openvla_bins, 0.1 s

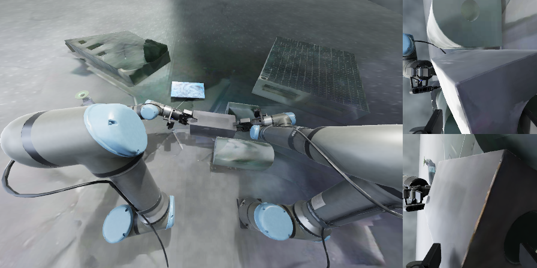R 217 -45 753, -90 12 41, 43 36 83, 87. L -39 -86 771, 92 30 27, -37 36 86, 87. Camera 775, 1 -47 -88

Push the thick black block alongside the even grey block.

123 128 129 128 128 128 255 130 126 131 114 126 128 254
